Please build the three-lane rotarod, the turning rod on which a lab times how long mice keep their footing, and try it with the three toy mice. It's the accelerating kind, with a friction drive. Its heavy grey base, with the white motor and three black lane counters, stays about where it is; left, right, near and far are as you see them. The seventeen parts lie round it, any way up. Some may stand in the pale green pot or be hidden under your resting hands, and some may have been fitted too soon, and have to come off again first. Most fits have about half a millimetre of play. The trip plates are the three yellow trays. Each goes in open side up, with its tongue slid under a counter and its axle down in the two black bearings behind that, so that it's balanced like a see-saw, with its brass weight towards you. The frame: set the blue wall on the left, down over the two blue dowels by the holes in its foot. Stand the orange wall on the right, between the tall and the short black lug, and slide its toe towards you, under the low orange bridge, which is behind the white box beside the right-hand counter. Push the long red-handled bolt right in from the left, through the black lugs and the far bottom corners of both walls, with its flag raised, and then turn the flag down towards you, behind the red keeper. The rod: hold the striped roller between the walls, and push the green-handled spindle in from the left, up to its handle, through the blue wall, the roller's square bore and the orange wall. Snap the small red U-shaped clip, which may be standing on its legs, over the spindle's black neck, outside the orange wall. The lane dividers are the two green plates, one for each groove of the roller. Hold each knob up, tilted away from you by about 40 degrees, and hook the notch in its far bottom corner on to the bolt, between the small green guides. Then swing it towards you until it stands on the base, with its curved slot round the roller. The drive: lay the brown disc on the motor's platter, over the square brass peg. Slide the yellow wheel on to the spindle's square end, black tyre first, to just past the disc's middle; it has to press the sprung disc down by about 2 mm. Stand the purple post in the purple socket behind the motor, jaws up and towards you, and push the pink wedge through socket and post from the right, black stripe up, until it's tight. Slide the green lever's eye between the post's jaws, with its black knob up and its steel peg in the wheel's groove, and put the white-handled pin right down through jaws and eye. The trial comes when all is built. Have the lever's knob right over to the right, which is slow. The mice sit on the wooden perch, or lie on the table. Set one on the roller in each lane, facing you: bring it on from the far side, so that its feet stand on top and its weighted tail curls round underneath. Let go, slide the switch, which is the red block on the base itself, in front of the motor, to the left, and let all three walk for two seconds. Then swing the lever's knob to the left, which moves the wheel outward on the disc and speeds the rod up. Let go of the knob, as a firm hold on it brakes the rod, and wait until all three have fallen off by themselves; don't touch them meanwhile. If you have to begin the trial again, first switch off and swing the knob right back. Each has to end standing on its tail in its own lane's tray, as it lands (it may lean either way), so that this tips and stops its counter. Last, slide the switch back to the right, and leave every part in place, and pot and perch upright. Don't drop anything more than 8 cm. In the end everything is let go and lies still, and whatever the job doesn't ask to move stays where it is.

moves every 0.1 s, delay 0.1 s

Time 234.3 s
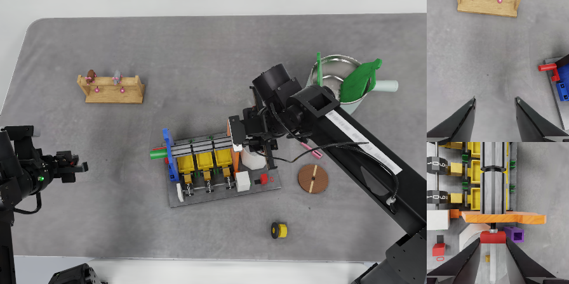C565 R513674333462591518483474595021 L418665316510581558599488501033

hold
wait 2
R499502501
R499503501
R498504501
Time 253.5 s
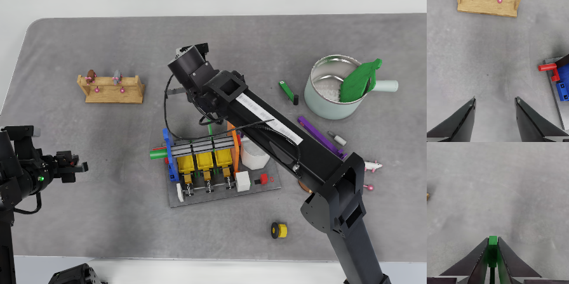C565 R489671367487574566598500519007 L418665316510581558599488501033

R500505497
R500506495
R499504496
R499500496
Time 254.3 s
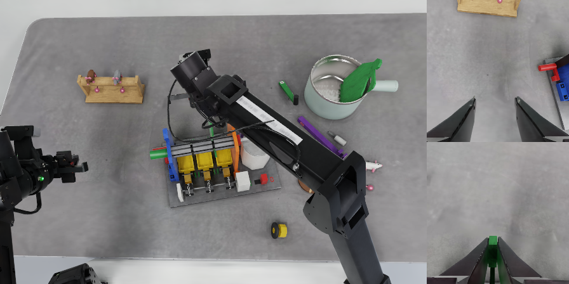C565 R490676365488576564598500519007 L418665316510581558599488501033

R500497499
R500497499
R500498499
R500498499
R500498499
hold
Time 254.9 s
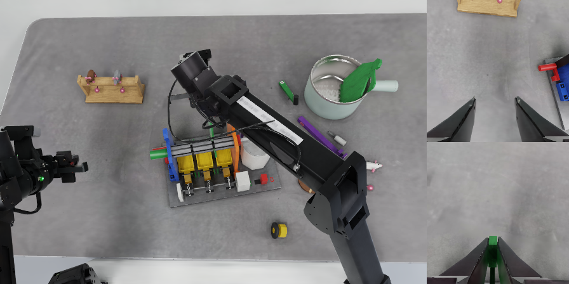C565 R490675365488576564598500519007 L418665316510581558599488501033

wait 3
R499500499
R498500499
R498500499
R497499498
R498499499
hold
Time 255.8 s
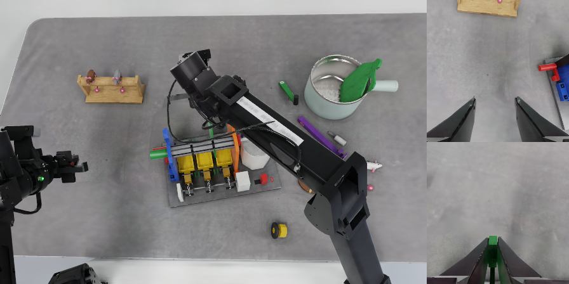C565 R489675365487576564598500519007 L418665316510581558599488501033

hold
hold
R500502499499500500494
R500504498498500500494
R500504497
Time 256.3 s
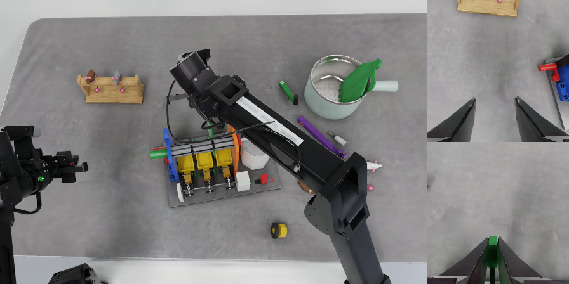C565 R489675364487576564598501519007 L418665316510581558599488501033

R500504497
R500505497
R499504497
R498501500
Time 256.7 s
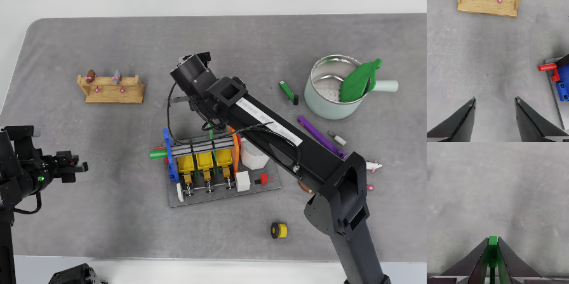C565 R490677363488577562598500519007 L418665316510581558599488501033

R498501502
R499502501
R499503501
R500503500
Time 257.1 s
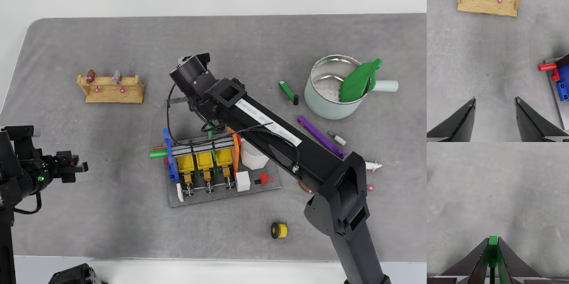C565 R489677363487577562598501519007 L418665316510581558599488501033

R500503501
R500503501
R500503502501500500494
R499503502
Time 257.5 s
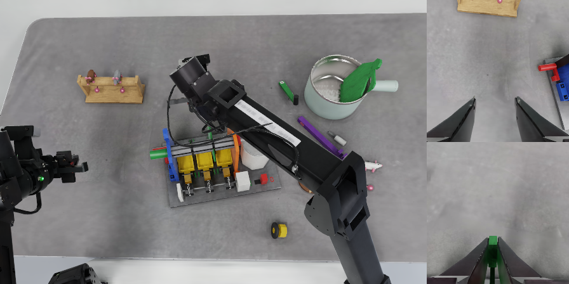C565 R489678364487577563598501519007 L418665316510581558599488501033

R499503502
R500501500503500500494
R501500497506500501494
R502498495507500501494
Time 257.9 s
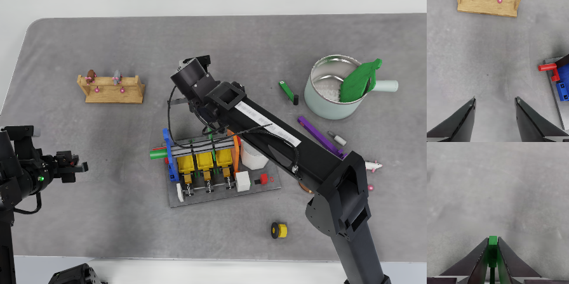C565 R489678364487575565598501519007 L418665316510581558599488501033

R501497496505500500494
R501498496505500500494
R502498495506500500494
R502497494507500500494
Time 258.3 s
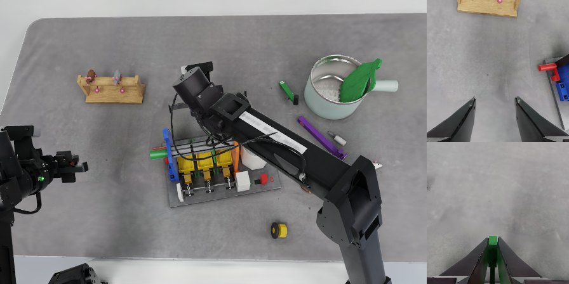C565 R490677362486570570598501518007 L418665316510581558599488501033

R502498495506500500494
R502499496505500500494
R501499499503500500494
hold
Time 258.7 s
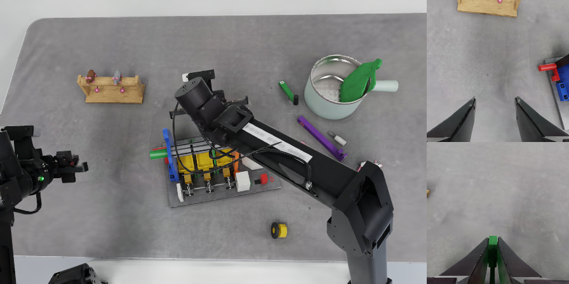C565 R490676360485566574598501519007 L418665316510581558599488501033

hold
hold
R501500499502500499494
R501500497503500500494
R501500496504500500494
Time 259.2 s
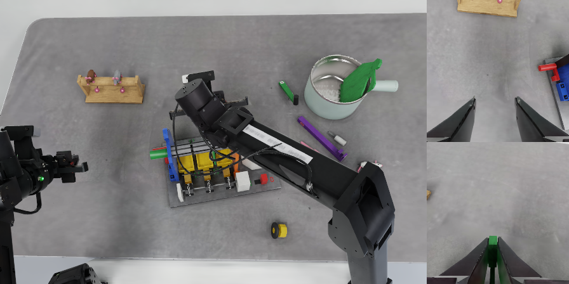C565 R490676359485564575598501519007 L418665316510581558599488501033

R501499496504500500494
R502499496504500500494
R502500496504500500494
R502500497503500500494
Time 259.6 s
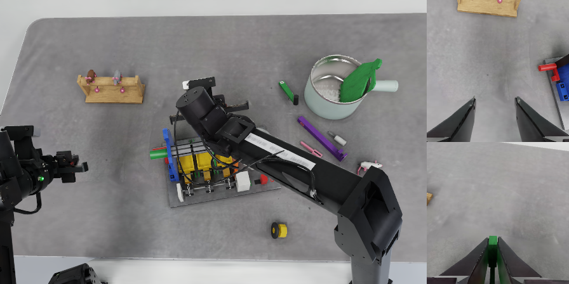C565 R490676357484560578598501519007 L418665316510581558599488501033

R502499497503501500494
R501500496503500500494
R502500496504500500494
R502499496504500500494
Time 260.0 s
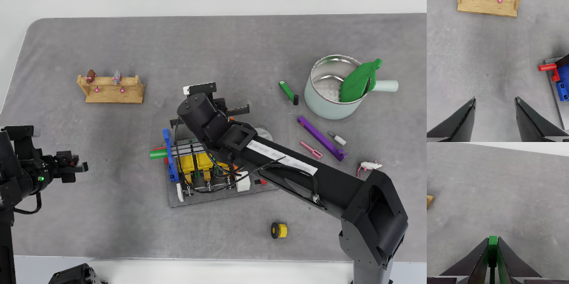C565 R491675356484557581598501519007 L418665316510581558599488501033

R502499495504501501494
R502499494505500501494
R502499493506500501494
R502499494506500500494
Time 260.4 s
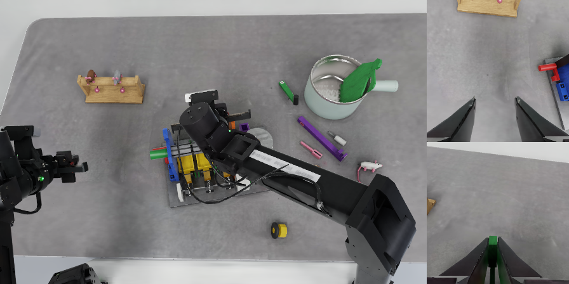C565 R491674353483551584598501519007 L418665316510581558599488501033

R502499494506500500494
R501499493506500501494
R501499493505500501494
R501499493505500501494
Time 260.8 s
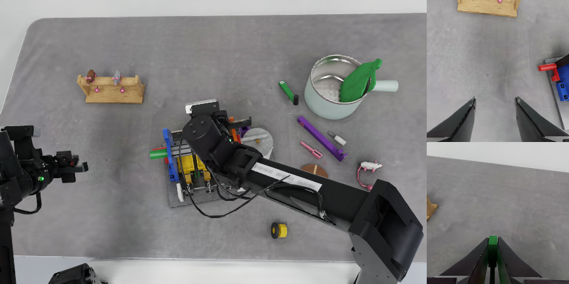C565 R491674350483544588598500519007 L418665316510581558599488501033

R501500493506500501494
R502500495504500501494
R502500496504500500494
R500500495503499500494
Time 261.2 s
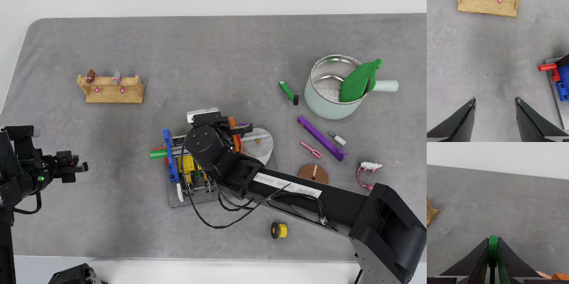C565 R492674348483538591598501519007 L418665316510581558599488501033

R501500494504500500494
R502500494505500500494
R503500493505500500494
R502500493506500500494
